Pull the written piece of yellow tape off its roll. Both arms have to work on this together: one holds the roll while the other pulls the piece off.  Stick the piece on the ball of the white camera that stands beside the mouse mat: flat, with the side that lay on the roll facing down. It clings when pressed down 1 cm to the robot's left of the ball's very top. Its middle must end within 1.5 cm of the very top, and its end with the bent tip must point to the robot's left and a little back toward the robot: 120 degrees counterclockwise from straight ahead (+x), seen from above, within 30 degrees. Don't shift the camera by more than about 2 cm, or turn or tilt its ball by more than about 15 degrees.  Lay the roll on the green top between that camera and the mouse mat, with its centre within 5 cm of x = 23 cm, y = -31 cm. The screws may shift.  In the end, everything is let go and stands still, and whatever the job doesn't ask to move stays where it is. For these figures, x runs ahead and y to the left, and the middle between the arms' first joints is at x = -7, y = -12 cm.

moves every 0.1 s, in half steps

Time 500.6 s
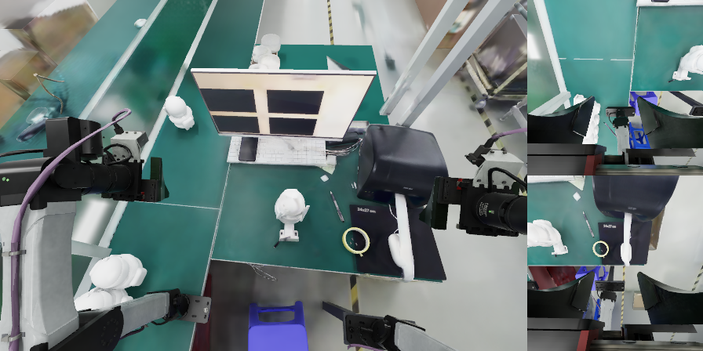C563 R596619283504588548600500491087 L421622302506589545599498490087

R490512498496496497460
R481526495492492497460
R461554489487482492460
R448570485484476487482
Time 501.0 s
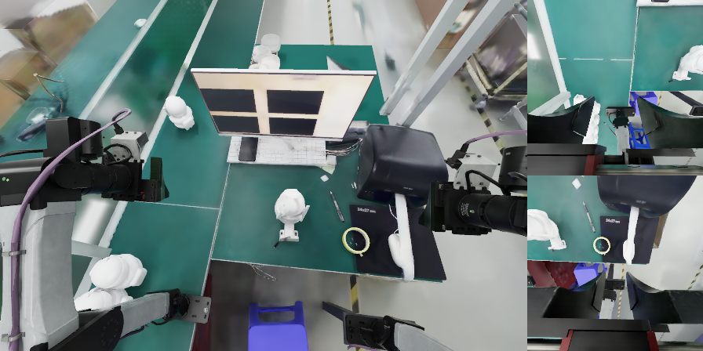C563 R591626282501591540600500498036 L421622302506589545599498490087

R435584478483470483488
R433590480483466479500
R434598482482466476500
R437604487482466476500
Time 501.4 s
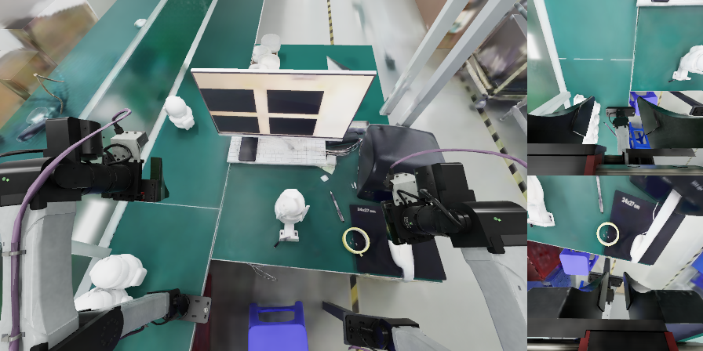C563 R577644278501597526597493522030 L421622302506589545599498490087

R443610492483468479500
R446616496483470479500
R451624501481472480500
R454630508481472480500
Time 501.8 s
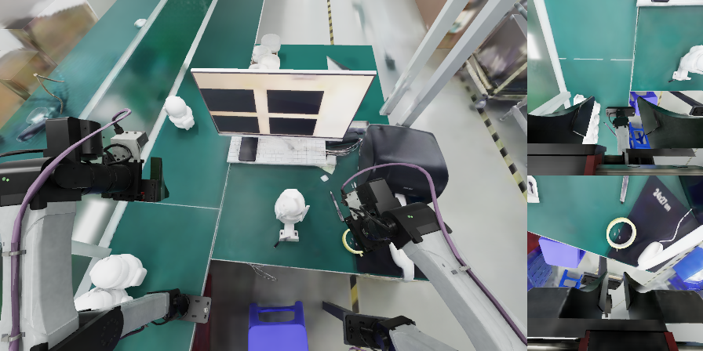C563 R567664275507599513590488542030 L421622302506589545599498490087

R470618511485478483500
R481604515490482486500
R493574517496486489500
R499554514499488492500
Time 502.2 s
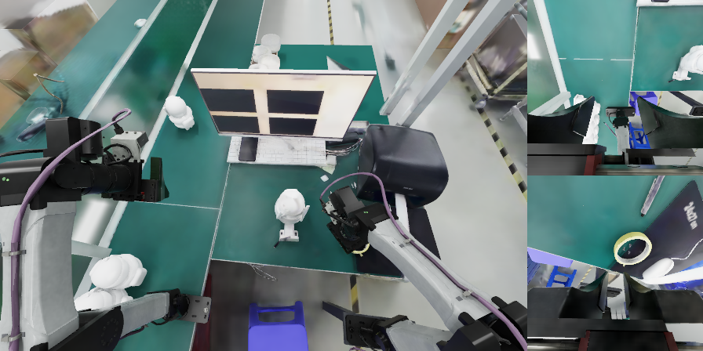C563 R563680277511599507586487550030 L421622302506589545599498490087

R504528509499490494500
R508514501499494494500
R509506496497494493500
R510504492495496493500
